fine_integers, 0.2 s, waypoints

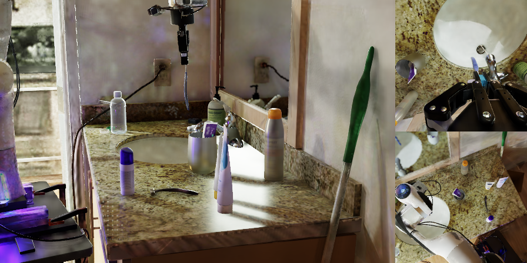R 600 68 300, 3 -3 -100, 50 87 -1, 11. Camera -118 -1457 450, 44 87 -22, 89 -45 0
60044,6834,30009,7973,30001,-324,1107

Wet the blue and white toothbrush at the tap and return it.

57409,1790,34265,7625,30145,-575,0
